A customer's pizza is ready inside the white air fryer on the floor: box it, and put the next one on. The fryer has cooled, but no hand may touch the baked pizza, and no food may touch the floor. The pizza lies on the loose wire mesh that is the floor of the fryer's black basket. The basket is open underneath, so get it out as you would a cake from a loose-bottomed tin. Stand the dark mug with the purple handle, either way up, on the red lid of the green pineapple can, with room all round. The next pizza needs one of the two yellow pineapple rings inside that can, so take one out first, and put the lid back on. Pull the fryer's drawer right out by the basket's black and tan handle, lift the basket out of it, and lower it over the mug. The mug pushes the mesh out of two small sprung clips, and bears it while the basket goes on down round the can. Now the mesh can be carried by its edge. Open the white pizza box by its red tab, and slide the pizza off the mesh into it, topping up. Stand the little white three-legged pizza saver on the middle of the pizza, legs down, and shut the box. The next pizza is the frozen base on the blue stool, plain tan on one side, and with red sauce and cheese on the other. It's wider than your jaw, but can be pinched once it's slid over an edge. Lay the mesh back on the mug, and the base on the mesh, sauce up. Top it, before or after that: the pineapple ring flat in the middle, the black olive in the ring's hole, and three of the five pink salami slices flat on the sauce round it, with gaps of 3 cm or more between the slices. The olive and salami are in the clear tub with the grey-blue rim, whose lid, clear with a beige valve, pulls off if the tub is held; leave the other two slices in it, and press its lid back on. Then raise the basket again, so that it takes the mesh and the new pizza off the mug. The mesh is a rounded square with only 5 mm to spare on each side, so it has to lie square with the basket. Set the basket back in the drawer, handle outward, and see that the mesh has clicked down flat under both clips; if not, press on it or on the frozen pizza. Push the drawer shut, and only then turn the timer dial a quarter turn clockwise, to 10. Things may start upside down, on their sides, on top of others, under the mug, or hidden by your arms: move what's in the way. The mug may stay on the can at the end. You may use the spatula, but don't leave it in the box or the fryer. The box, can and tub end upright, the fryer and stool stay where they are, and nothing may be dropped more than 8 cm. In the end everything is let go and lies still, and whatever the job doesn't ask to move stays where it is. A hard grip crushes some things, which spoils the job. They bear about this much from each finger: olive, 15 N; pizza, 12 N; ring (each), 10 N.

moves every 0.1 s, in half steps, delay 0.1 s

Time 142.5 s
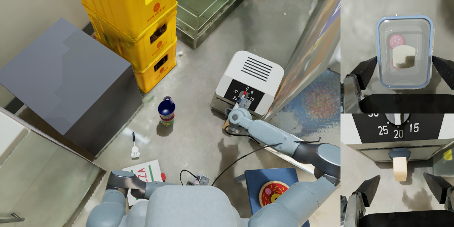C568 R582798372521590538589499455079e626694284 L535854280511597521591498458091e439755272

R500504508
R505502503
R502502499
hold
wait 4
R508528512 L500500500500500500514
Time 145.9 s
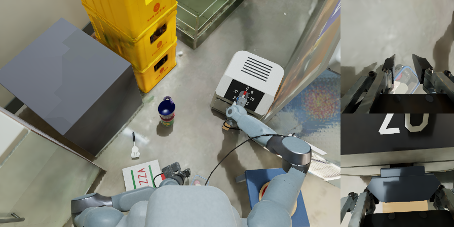C568 R590832390522590537588498453060e608713295 L518837304533584543578450537030e408752246

L482492524500474485500
L485494519501480489500
L493496510500490494500
L494498508500490494500e500502479
L494496510500488492500e501502475
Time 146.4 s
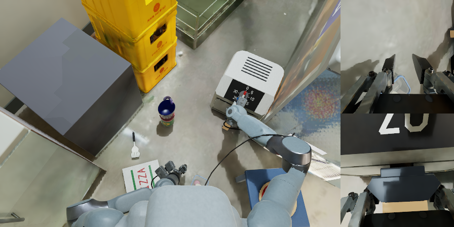C568 R590832390522590537588498453060e608713295 L514836309534581549565443550030e406751240

L492498508500486492500
L493496512502486491500
L495496512500488492500
L494498508499492496500
L497498505
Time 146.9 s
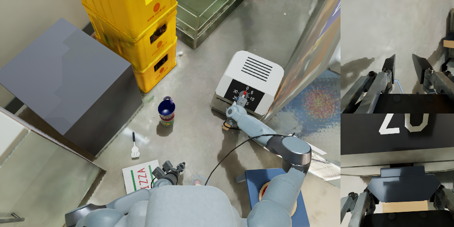C568 R590832390522590537588498453060e608713294 L512835312534578552555439556030e406751235

hold
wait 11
R496504485 L475486493502490493500
R487504470 L451472487504480486500
R483504463 L439472482505480488500
R477504455 L443466483505480488500e469468421
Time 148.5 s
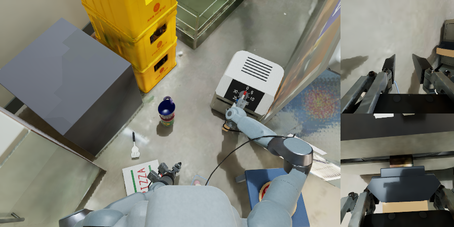C568 R589832387523590538588498453060e609713293 L506831311533575558545434560030e402748228

R472504446 L441464481506478486500e475466411
R470504444 L441470481504478486500
R469504442 L439472482503478489500
R469504440 L437464484506478486500
R469504442 L443468483505480488500e490456422
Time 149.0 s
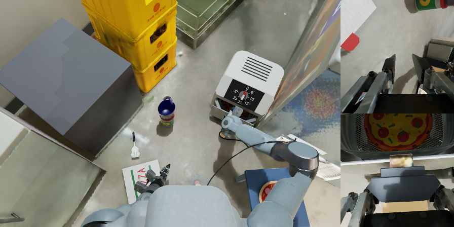C568 R583832375523590538588498453060e614713289 L491822307530568567524426563030e395739211

R469504440e516514475 L440470479506482490500e499456415
R468504436e515516473 L442464477507480488500
R469502440 L443470476506482490500
R469502442 L449466475506484492500
R466504439 L446464472508486492500e500442435
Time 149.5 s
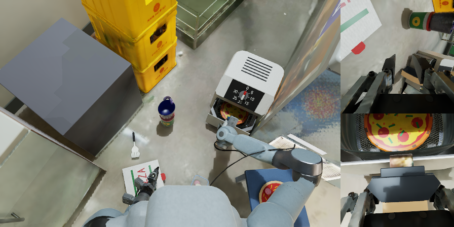C568 R576832362523590538588498453060e617714284 L477813302524561576505421561030e392727195

R469504442 L452468470507488494500e508444433
R467502443 L451468466507488496500
R466502439 L456460463509490495500
R467502441e505518480 L459468459507492496500
R467502443e504520478 L463466458508494498500e503440460
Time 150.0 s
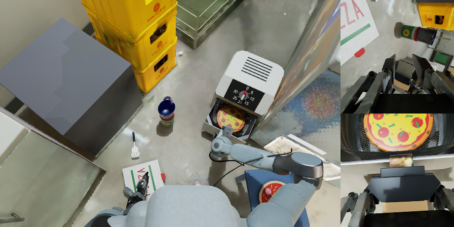C568 R569832349523590538588498453060e618716282 L464804293519553583494417555030e391712182

R467502441 L464462452511496501500e506434457
R467502441 L466464452509496502500
R470502446 L471468448509498504500
R473502449 L474464445512502505500
R474502451 L474466439510502507500
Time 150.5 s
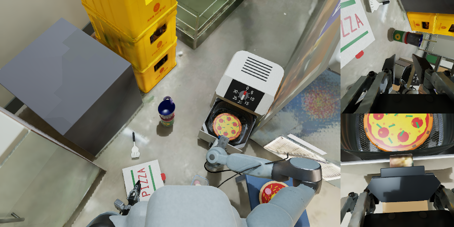C568 R563832337523590538588498453060e618720278 L456793282515544588493411546030e391697175

R480502466 L483482461505502505500e509460481
R485502475 L483482461505502505500e513462480
R487502477 L476468453510502507500
R484502473 L479472441508504508500
R487502477 L484482459506502507500
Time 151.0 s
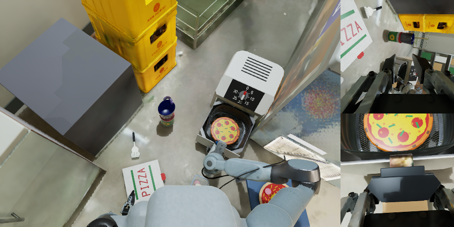C568 R560832331523590538588498453060e617721278 L451785270515537592498407537030e392685171

R492500486 L484484467506502507500
R493498491 L485480469508502506500
R496496493 L487486468505502505500e513474488
R496496495 L490490474e513478488
R497496497 L490492480503500503500
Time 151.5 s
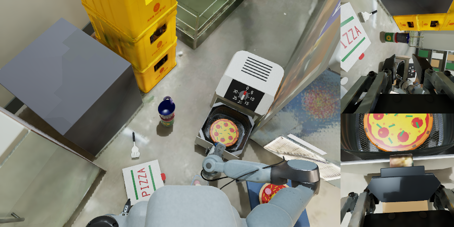C568 R558832328522590538588498453060e617721278 L448779262515532594503405532030e393678169

R498494501 L494492485
R498494501 L494494487
R499494502 L492492488502502501500
R499494502 L492492488
R499494504 L494496487503502503500
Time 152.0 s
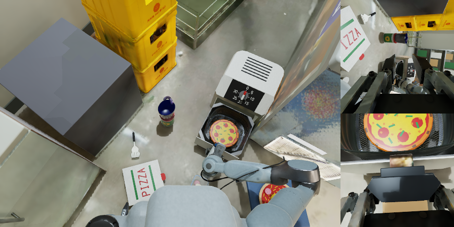C568 R558832327522590537588497453060e617721278 L447777258515530594504405530030e394675168

R497494505 L498498492
R497496505 L497500497
R499496504
R499498504
R499498504
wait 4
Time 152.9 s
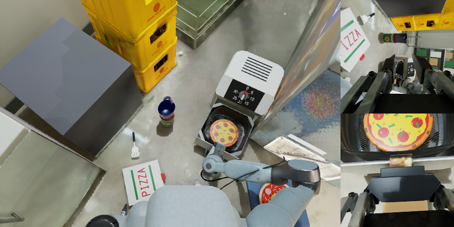C568 R558831328522590537588497453060e618721278 L446776257515529594506404529030e395674168

hold
R501498504
R501494504
R501492504
R502494501499500502490
R502490499
R502482499
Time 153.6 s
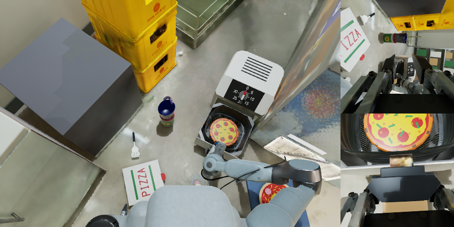C568 R558830329522590537588498453060e618720278 L446776257515529594506404529030e395674168

R498480499
R498480499
R499468496
R499456498
R498446499
